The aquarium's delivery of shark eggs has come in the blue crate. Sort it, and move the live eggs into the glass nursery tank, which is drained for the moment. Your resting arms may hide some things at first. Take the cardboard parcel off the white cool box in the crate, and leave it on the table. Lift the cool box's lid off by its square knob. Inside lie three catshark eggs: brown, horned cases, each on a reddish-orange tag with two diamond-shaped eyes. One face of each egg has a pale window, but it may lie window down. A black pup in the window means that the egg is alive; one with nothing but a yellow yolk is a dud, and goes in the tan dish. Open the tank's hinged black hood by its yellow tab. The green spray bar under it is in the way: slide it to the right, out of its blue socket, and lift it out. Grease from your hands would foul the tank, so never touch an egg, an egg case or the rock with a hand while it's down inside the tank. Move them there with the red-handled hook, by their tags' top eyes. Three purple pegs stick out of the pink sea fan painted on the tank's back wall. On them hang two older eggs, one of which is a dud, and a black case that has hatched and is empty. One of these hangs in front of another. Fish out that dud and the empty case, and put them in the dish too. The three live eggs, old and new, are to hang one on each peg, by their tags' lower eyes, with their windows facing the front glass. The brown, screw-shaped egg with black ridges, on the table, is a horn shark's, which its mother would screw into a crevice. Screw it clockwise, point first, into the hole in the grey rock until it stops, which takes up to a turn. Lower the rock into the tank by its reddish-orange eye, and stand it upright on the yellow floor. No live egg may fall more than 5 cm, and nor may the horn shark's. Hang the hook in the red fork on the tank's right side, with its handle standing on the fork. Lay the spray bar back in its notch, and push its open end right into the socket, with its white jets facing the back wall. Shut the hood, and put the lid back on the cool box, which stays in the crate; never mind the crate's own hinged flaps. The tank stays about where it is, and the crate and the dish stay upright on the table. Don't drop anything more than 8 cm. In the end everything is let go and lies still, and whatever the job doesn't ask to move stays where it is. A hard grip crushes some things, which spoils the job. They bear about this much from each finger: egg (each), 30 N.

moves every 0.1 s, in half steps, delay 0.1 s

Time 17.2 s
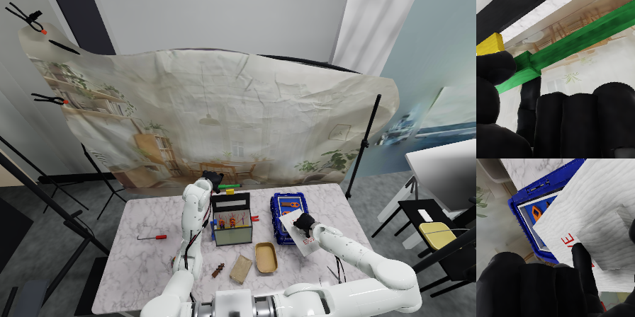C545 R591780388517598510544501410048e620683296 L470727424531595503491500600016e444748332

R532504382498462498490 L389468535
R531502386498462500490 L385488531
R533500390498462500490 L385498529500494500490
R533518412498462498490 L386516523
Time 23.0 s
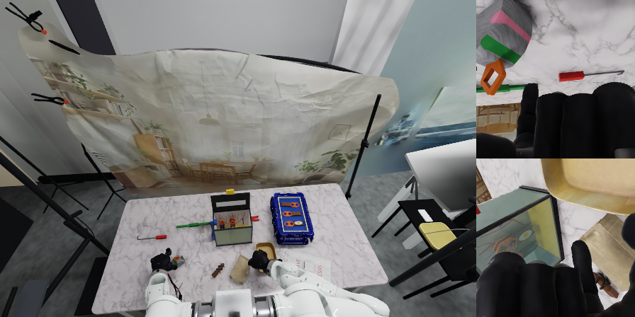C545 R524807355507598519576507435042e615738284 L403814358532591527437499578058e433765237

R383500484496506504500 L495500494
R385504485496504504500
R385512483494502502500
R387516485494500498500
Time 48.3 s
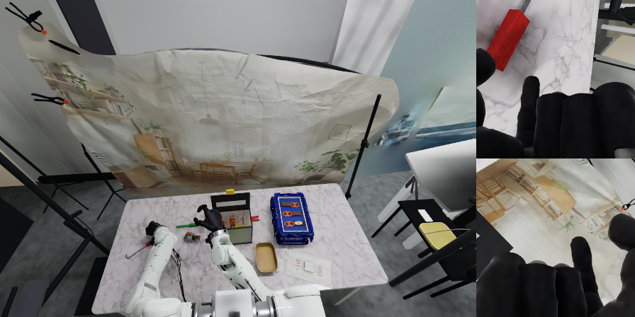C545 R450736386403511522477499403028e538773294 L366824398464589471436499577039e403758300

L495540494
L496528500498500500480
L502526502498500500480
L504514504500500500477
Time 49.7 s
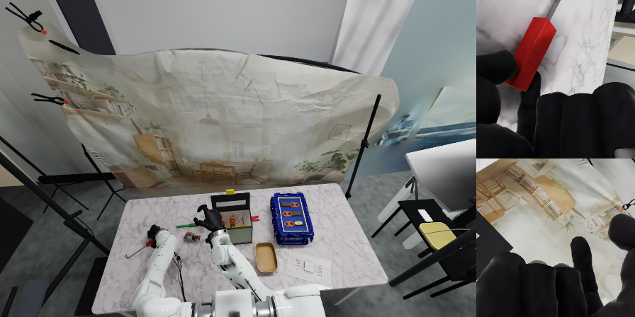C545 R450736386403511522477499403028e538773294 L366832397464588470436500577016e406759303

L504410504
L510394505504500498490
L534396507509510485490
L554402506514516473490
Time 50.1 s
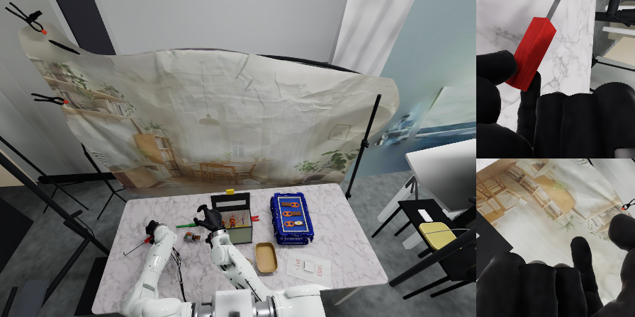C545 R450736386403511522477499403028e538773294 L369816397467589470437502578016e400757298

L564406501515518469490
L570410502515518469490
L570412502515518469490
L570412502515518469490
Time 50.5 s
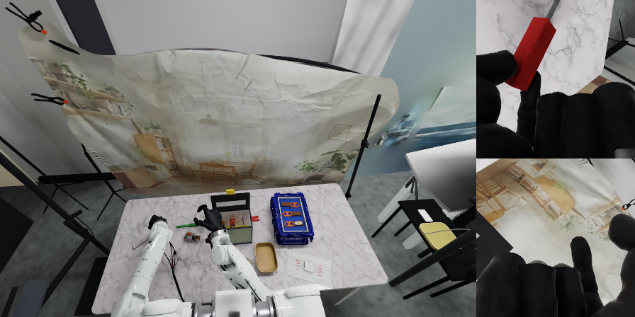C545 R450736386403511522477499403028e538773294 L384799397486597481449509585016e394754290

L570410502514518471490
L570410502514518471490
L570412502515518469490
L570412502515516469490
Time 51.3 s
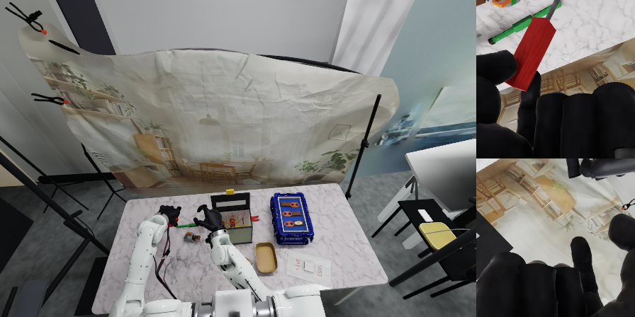C545 R450736386403511522477499403028e538773294 L416767397530595496479511597016e393754287

L576412504515518469490
L574412504515518467490
R523502510503498508505 L574412504515516467490
R544504522507494517505 L574414502513516467490
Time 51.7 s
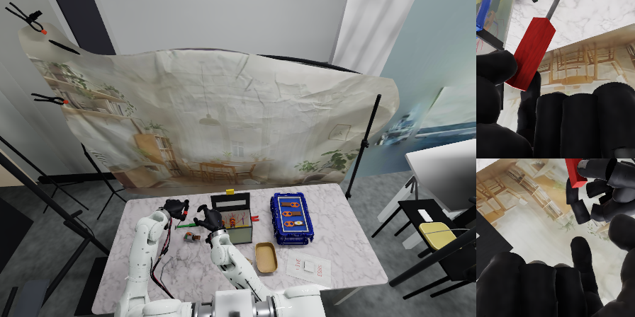C545 R450736386403509521478499402029e539774293 L432751397552586498494506600016e396756292

R575514540510494523500 L576414502513518467490
R588514547514492529500 L576414504515518467490
R584520549514494527500 L566426505512514471490
R572518548512494525500 L556438503510512477490
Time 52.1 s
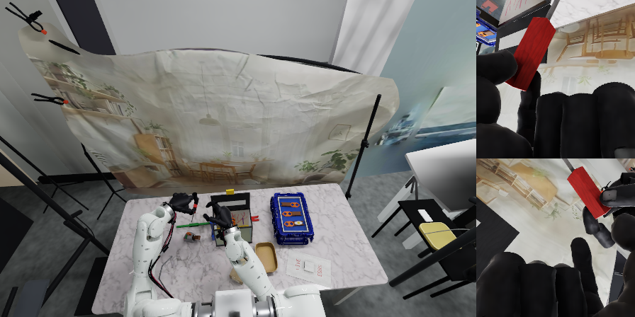C545 R463736392402488514486505401032e545775290 L447734398570571497507497600016e401758298

R527510532507498513500 L542454501507508483490
R490504521 L530464502505506486490
R471492506 L516480501503504492490
R474494502 L504490502
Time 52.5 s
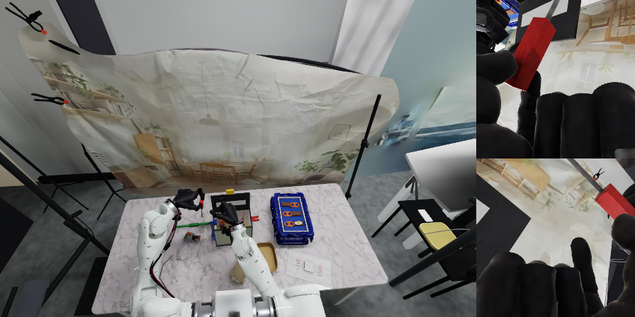C545 R467738398403480512486508401032e547775291 L455727398577563495513492599016e405759302

R486498501
R492498499 L500496500
L500496500
L500496500
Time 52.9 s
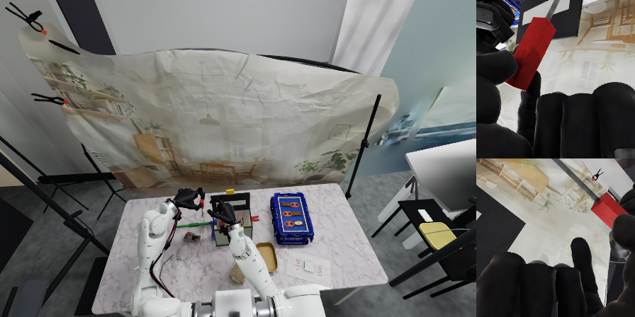C545 R465737398403480512487508401032e545775293 L455726398578563495513492599016e405759302

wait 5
R482504505502500498500
R463510507502500496500
R455502506
R457494505502500498500
R468486503502500498484
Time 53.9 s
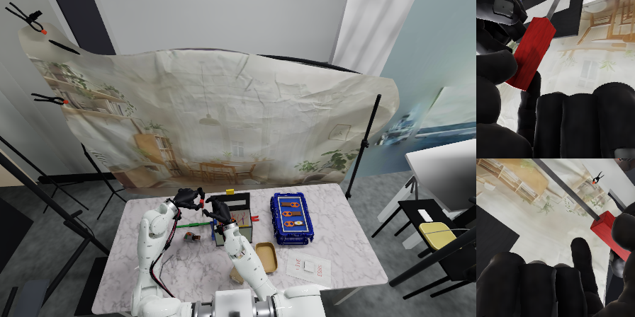C545 R458738399402481512486510401032e541774295 L455726398578563495513491599016e405759302

R476484500500498500484
R488488501500500500476
R496496500500500500483
R500502500500500500490
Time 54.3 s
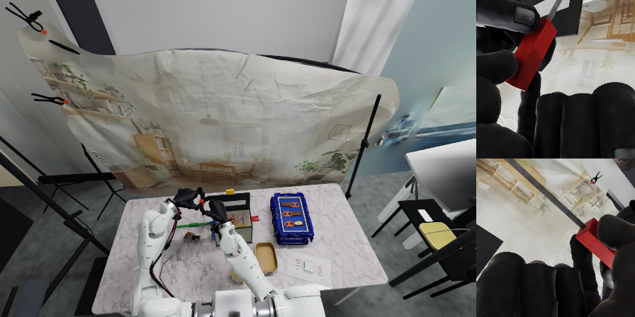C545 R454735400402482512486510401015e538773297 L455726398578563496513491599015e405759302

R500502500500500500490
R500502500500500500490
L496504500500500500522
L490508501500500500522
R502502500497500490490 L490508501503498514512
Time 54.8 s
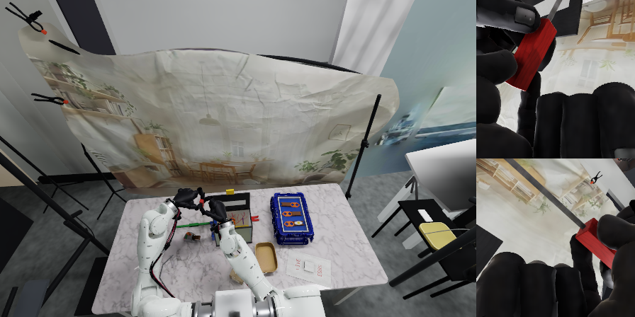C545 R454735400402482512486510401015e539773297 L455726398578563495513491599021e405759303

R506500498497502482490 L488508503508496527500
R508492499500502480490 L494500500509498539500
R506492497500502480490 L498498498506496547500
R508490497500502480490 L500492498506496549500
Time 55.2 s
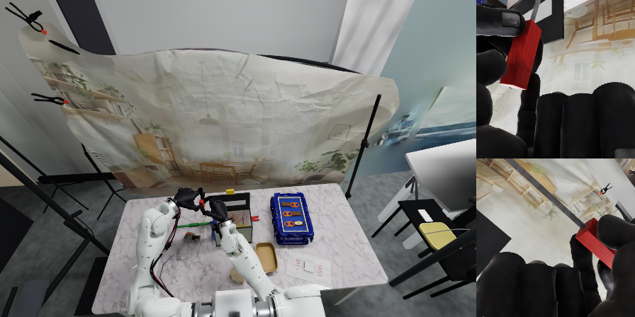C545 R455737400401495513486509401015e541773299 L453727398563577500513490599028e402755304

R508490497499500482490 L500492498506496547500
R506490498499500482490 L498492500508494547500
R506492498500502480490 L500492500508496547500
R506490497500502480490 L502494498506496549500
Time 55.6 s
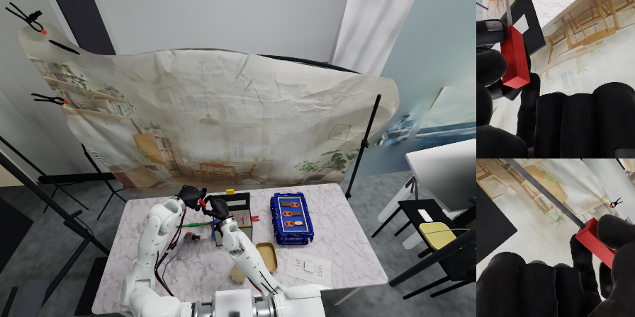C545 R456736400401509514487509401015e544772303 L453726398534594506513489599028e397747310

R506490497500502480490e523492534 L502494498506496549500
R504490498501500488490e518494526 L502494498504498528500
R500490498 L502496500501500508500
hold
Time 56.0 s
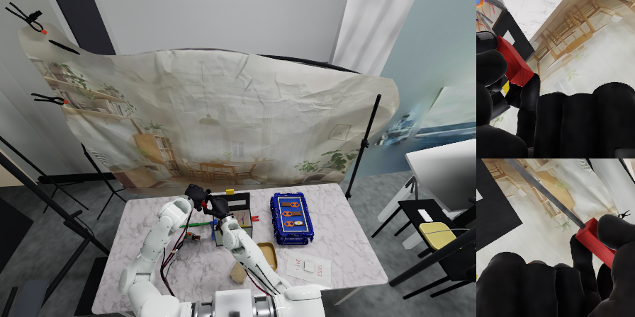C545 R457735399403520515487510401015e547771307 L454725398509599509513490599028e397741316

L496502502
L496502502
L496502502
L496502502
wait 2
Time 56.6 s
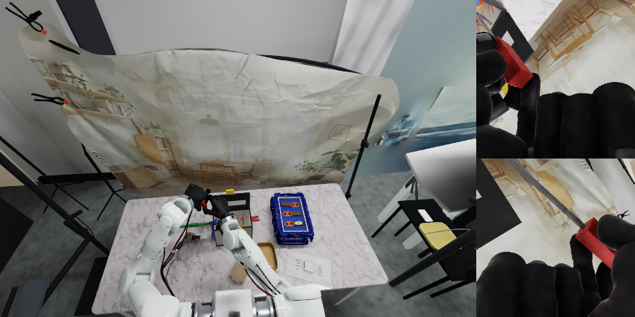C545 R457735399403520515487510401015e547771308 L453725398509599509513490599028e397741316

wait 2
L504504500502498500494
L510506501502494498494
L516508499500494498492
L516508499500496498493
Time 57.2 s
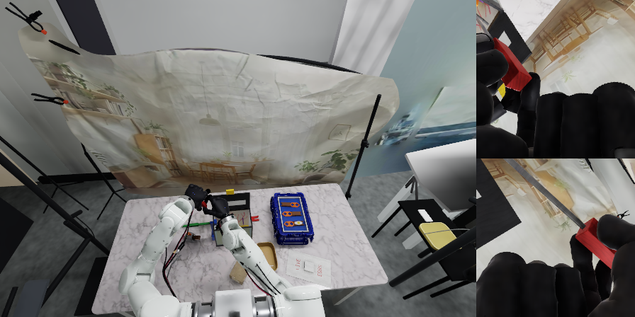C545 R457735399403520515487510401015e547771308 L453726399509599511510489599024e397742315

L512504501500498498481
L508502499500500498483
L506500498500500498489
L504500498500500498489
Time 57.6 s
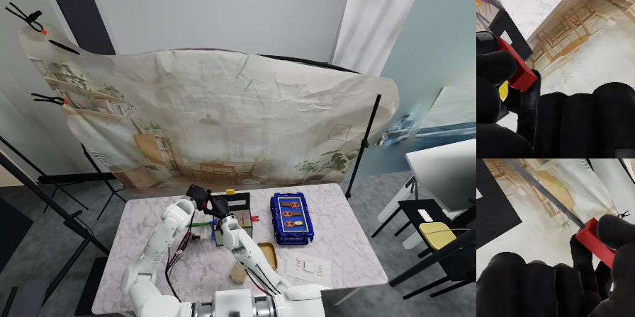C545 R457735399403520515487510401015e547771308 L455727399509599511508488599016e398742316

L504500498500500498489
R500500500500500500524 L504500498
R500500500500500500524 L504500500
R500500500500500500515 L504500500
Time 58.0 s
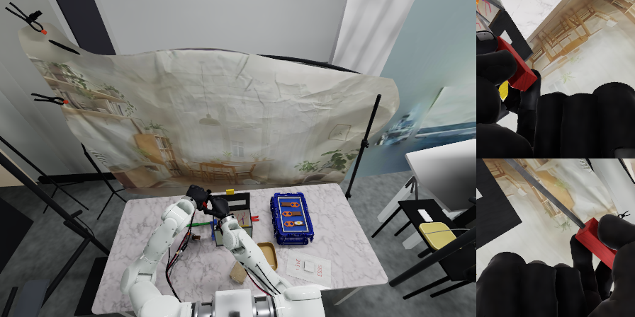C545 R457735399403521515487510401022e547771308 L455727399509599512507488599016e398742316

L504504498
L504504498
L504504498
L504504498
R524494496 L504504498
R547488492 L504504498
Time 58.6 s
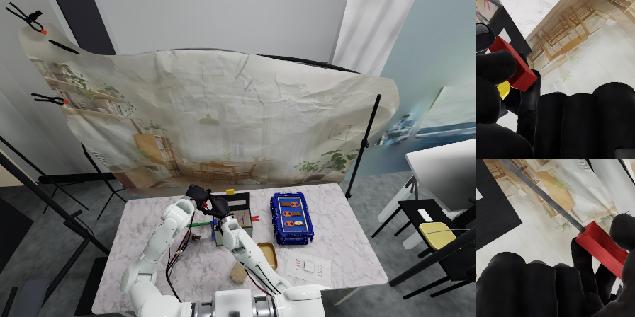C545 R458735399403521515487510401030e548771307 L455726399510599512507487599016e398742316

R563486493
R565494493 Le490490497
R542498497 Le490490497
R516502501 L494496502
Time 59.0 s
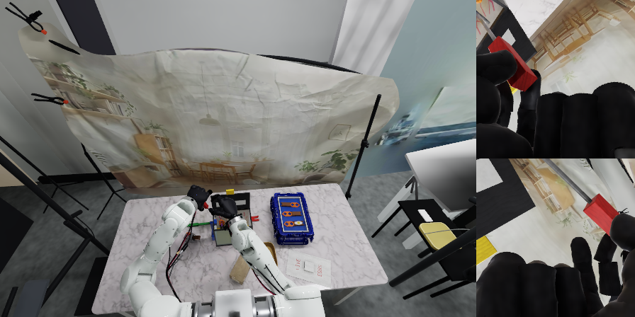C545 R468732397403520515487511401030e555772305 L456727399510599511508489599016e398742316

R504506502
R504508502
R504508502
R504508502
R504506502
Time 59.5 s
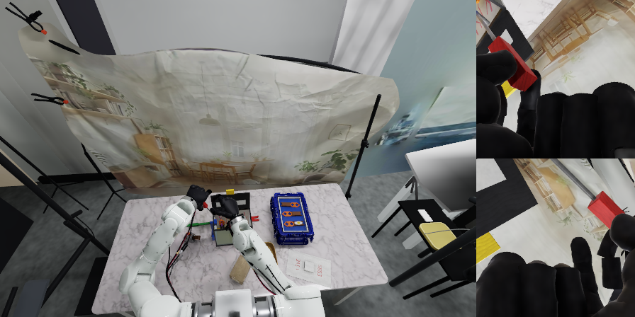C545 R469732397403520515487511401030e556772305 L455727399510599511508488599016e397742316

R502504502
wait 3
R530498498
R559492495
R586504505499502486500
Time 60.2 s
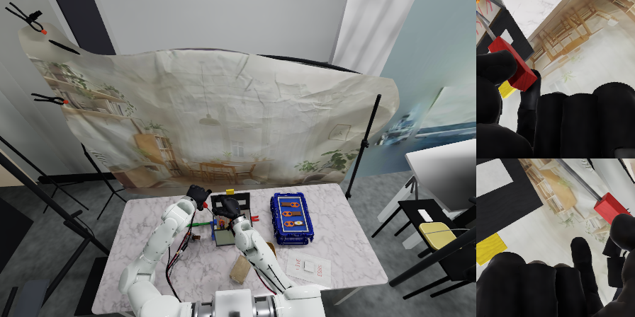C545 R472733397403521514487509401030e559772304 L455727399510599511508488599015e397741316

R597520514498500474500
R606530523499500466500
R606534527499500462500
R604536529497502462505
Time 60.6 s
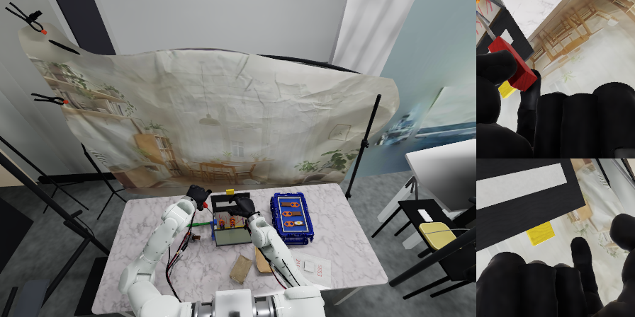C545 R492739400409540513490509401030e574769304 L455727399510599511508488599015e397741316

R604536531497502462505
R604538531497500462500
R604540531497500462500
R604542531497500462500
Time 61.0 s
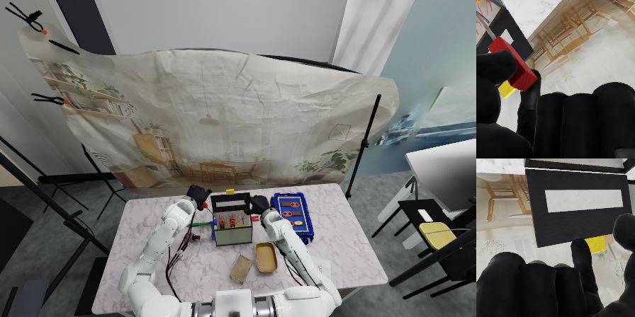C545 R513748405424564511493508401033e590761306 L455727399510599511508488599015e397741316

R604542531497500462500
R604542531495502461500
R604544531495502461500
R604544531497500462500
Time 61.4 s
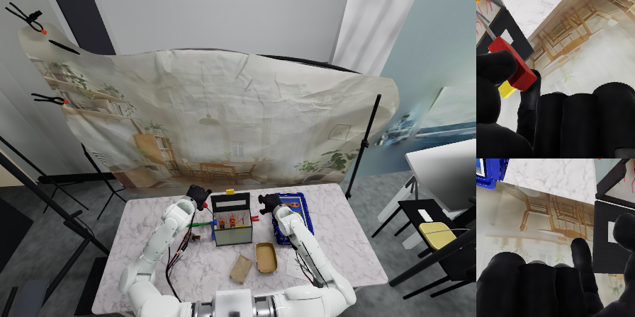C545 R534758411445583508495507400033e600752306 L455727399510599511508488599015e397741316

R604546529495500461500
R602548526495500461500
R600546528495500461500
R598548526493500461500
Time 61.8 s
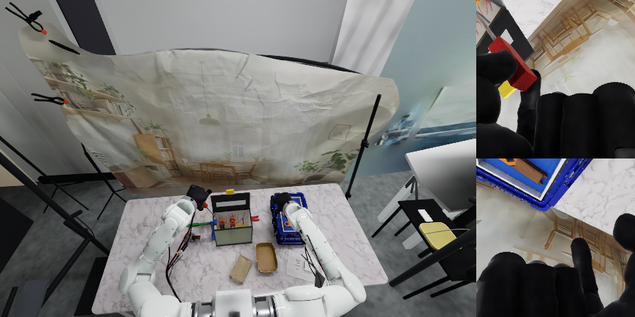C545 R556767416470595506497505400034e606745307 L455727399510599511508488599015e397741316

R600548526493500461500
R600548526495498461500
R600548528495498461500
R584542523495500467500
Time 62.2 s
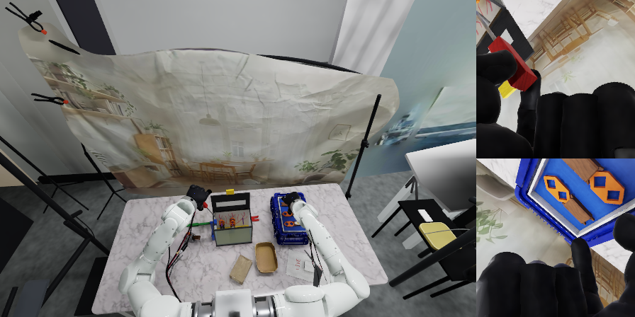C545 R577777422499600502499502400034e609741309 L455727399510599511508488599015e397741316

R565534517496500474500
R541530511497500484500
R525530508499500492500
R508518505
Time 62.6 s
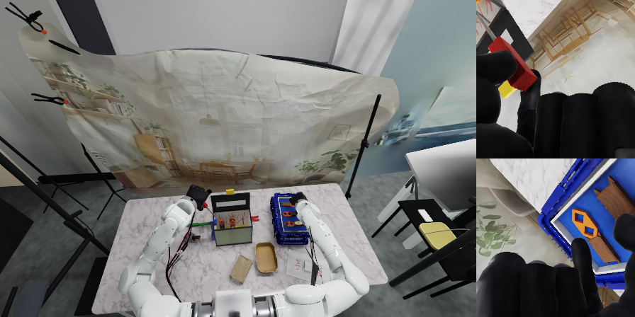C545 R589784425515599500498500400034e609739311 L455727399510599511508488599015e397741316

R498508500
R494500502
R494500502
R494500502
R494500502
R496500500
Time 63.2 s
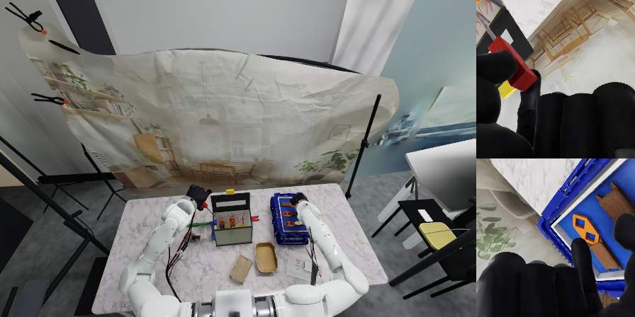C545 R590785425516599500498500400034e608740311 L455727399510599511508488599015e397741316

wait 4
R498518502
R498534502500498500500
R500558500498496500500
R504570500
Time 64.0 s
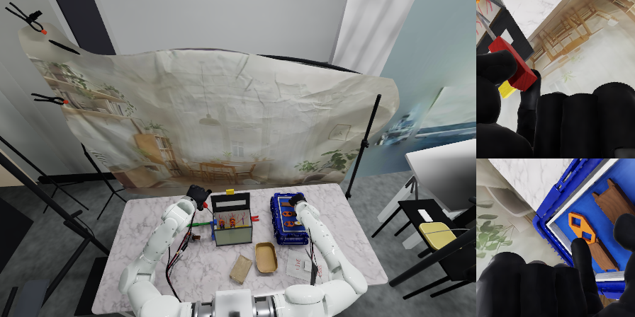C545 R589789426516599501500501400034e607741312 L455727399510599511508488599015e397741316

R502566498
R500552496
R496536498500500500494
R490526497500500500494
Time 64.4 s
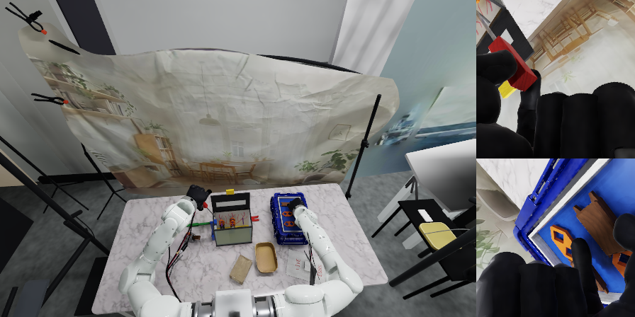C545 R589800426516599501501501400034e605744312 L455727399510599511508488599015e397741316

R494516498498500500469
R500508498498500500470
R502504498498502500481
R502504498500502500481
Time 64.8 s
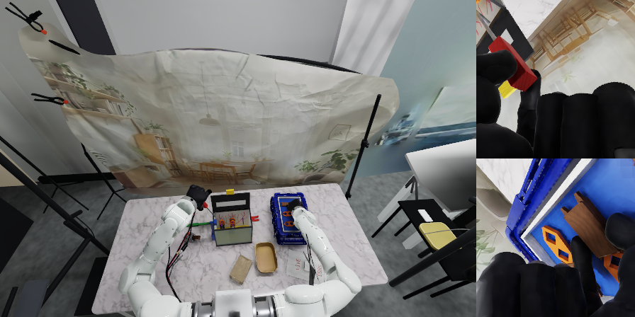C545 R587802426516599501502501400025e604745312 L455727399510599511508488599015e397741316

R502504498500500500481
R502504498
R502504496
R502504498
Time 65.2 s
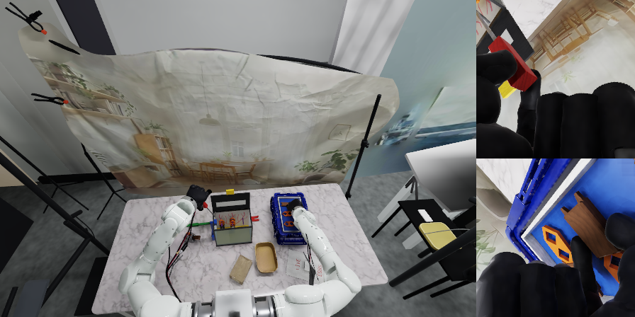C545 R587802426516599501502501400024e604745312 L455727399510599511508488599015e397741316

R502504498
R502504496
R502504496
R502504498
R502504498
R502476498
R500446498
R485424487499498508490
R468416473499496518490
R450440446494492528490
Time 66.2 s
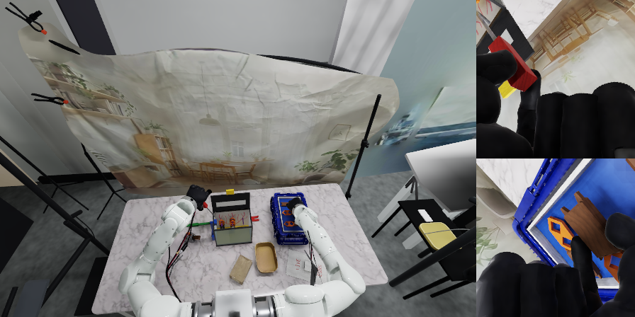C545 R585793423511599498502497400024e607742310 L455727399510599511508488599015e397741316

R436460426491490535490
R432472420489488535490
R434470424489488535490
R426468426489488539490
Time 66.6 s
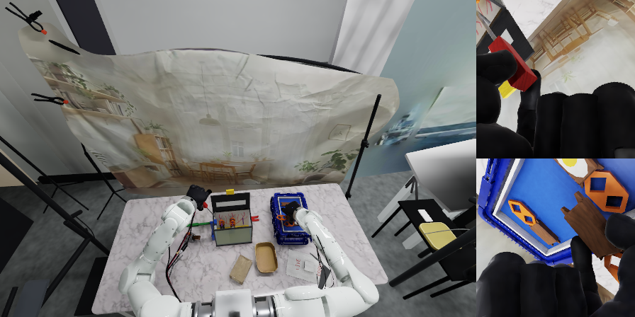C545 R572786408486598489511491401024e614737302 L455727399510599511508488599015e397741316

R420468427486488543490
R417468433486486545490
R417468439486486545490 Le492492497
R412468447486486547490 L520486482500516502490e490486501
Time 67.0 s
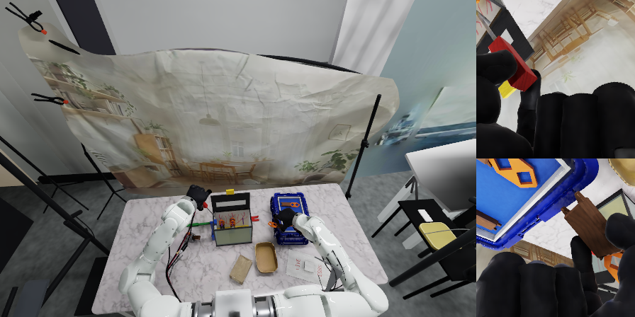C545 R554780393457587476524486404024e616734296 L455727399510599511508488599015e397741316

R408466450484486549490 L535472465500532504490
R403466460484486551490 L555452446500548504490
R402466468484486551490 L564440435500556504490
R397468480484486553490 L568434433502558502490
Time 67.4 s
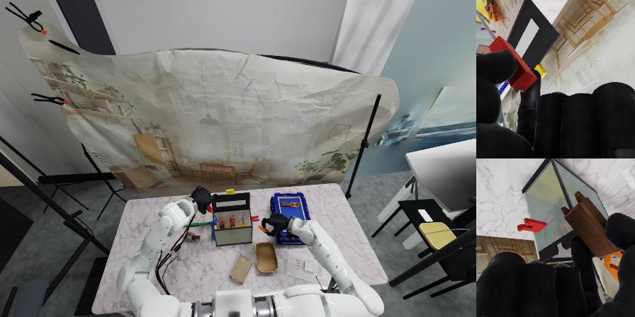C545 R534773383432562461540486409024e613740295 L464722389510599506535491593015e396738318

R397468489484484553490 L570434433502560502490
R408472498484486545490 L571444448500556504490
R423476506487490537490 L572452460500550504490e524450546
R443480507492492529490 L563476489500528502490e521464536
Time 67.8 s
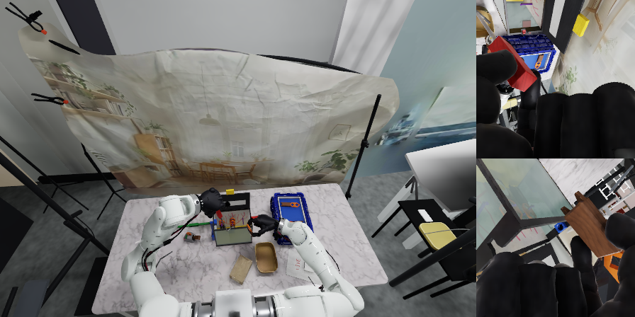C545 R514767380421530447553492416024e603752300 L479710377509600501570493571015e400731325

R459488505494494522490 L549496516502506500490
R482492505497498510490 L539506519
R494496503 L531506515
R500496504 L517502507
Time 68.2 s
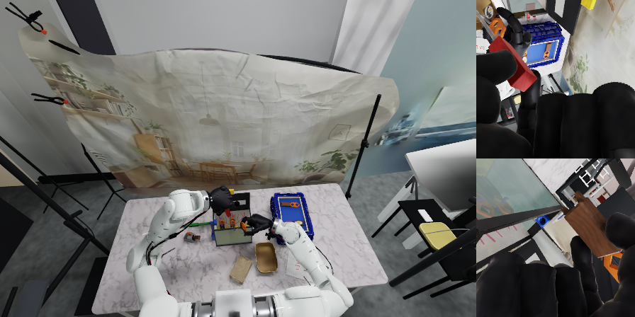C545 R507765381420518443557496418024e597757303 L488709379509600501575493566015e404727331

R500496504 L508502501
hold
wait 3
L513498507
L525498516
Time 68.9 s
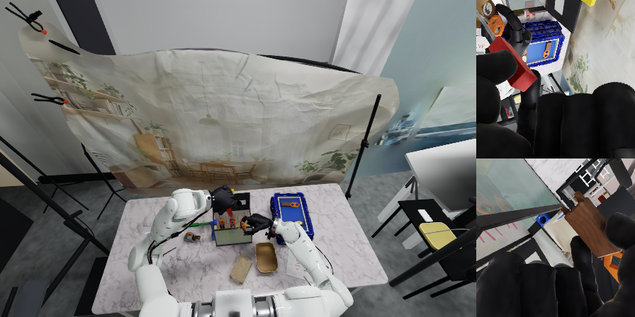C545 R507765381419518443557496418024e597757303 L489709380509600501575493566015e406727332

L527492518
L523488516
L513482511
L507482507
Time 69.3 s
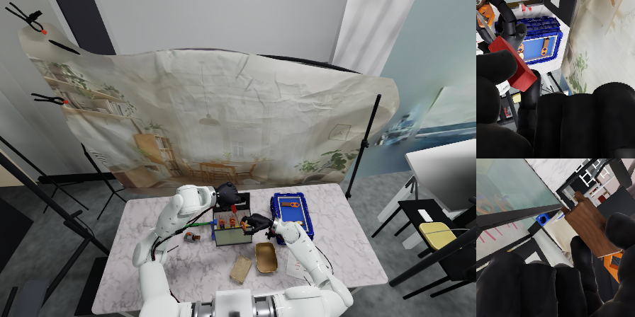C545 R507765381419518443557496418024e597757303 L494707383509600501575493566015e410725335

R500500500500500500529 L502488504
R500500500500500500529
R500500500500500500518
hold
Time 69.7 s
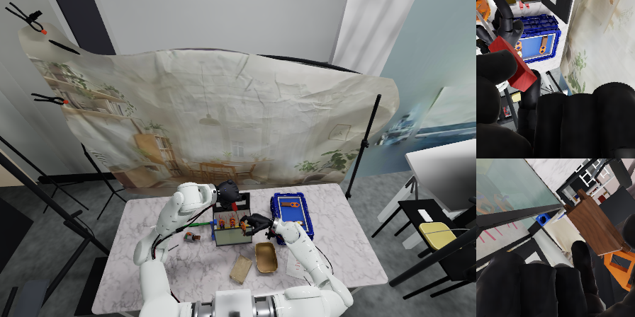C545 R507765381419518443557496418043e597757303 L494705384509600501575493566015e411724336

hold
hold
hold
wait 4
R521496514 L500482498
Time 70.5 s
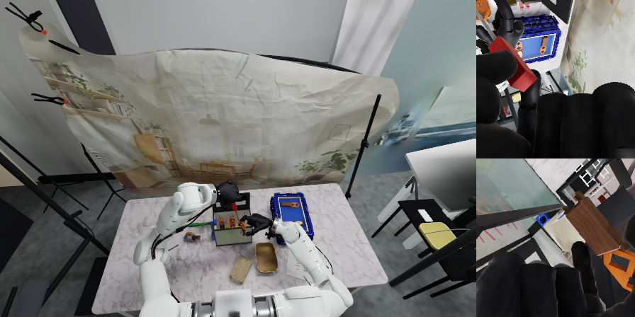C545 R507765381419518443557496418045e597756303 L494705384509600501575493566015e411723336

R540492527 L500464498
R566494522 L508462505504494504490
R582498505 L513470509505488508490
R578508482 L533496513510480519490
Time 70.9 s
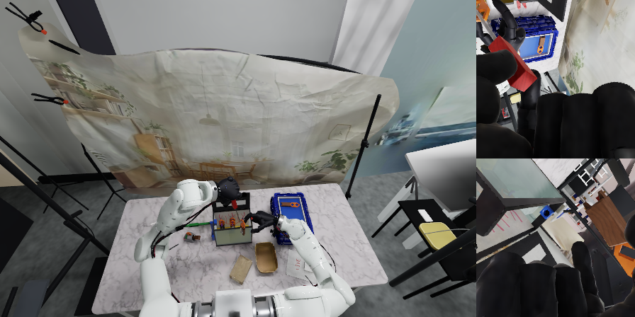C545 R516763384420517443557497418045e600754304 L495700384506600502574494567015e413719338

R565514467 L545514518514470525490e528446520
R547512468 L548524526512470523490e531444519
R534508477 L539524543510470521490
R517504487 L527542560503468512490
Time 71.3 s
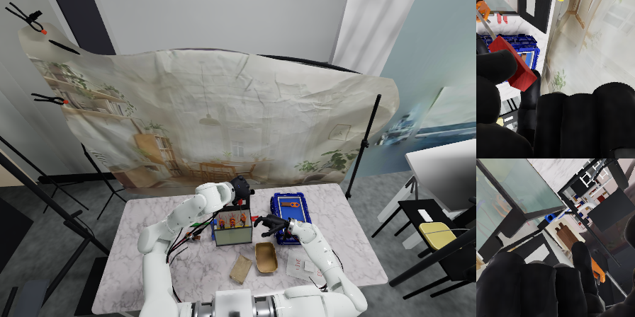C545 R528765379419517443557496418045e606750298 L502702390490599510558498581015e419710342

R506502495 L519554568500468504490
L511586543498466500490e514514503
L509612515498464500490e504526498
L506626498500466502490
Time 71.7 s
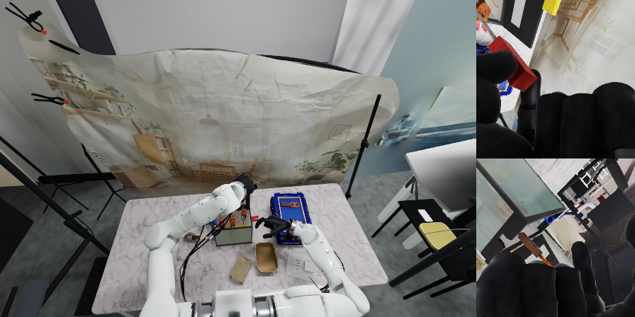C545 R529765378419517443557496418045e607749297 L506715401485599508536498593015e425710344

L504628496498466502490
L509626493496468502490
L508624495498468502490
L504602504498476502490
